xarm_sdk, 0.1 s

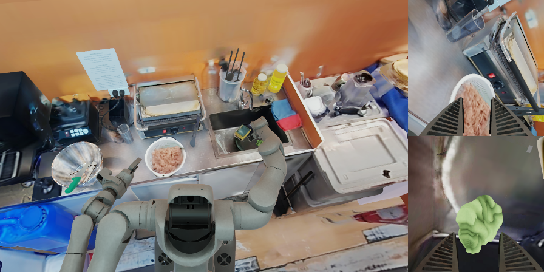R 628 -470 57, 21 -37 -91, 91 40 5, 67. L 306 286 373, 79 -20 -57, 43 -47 77, 42. Camera -161 -30 1450, 51 -1 -86, 1 -100 2
right.set_servo_cartesian([627.9, -470.4, 56.5, 176.7, 24.9, 112.3])
right.set_gripper_position(473)
left.set_servo_cartesian([306.1, 286.4, 372.7, 126.7, -16.7, 63.5])
left.set_gripper_position(299)

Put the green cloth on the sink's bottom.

right.set_servo_cartesian([623.3, -464.5, 51.4, 176.6, 24.3, 112.7])
right.set_gripper_position(634)
left.set_servo_cartesian([306.2, 286.4, 373.0, 126.6, -16.7, 63.5])
left.set_gripper_position(311)
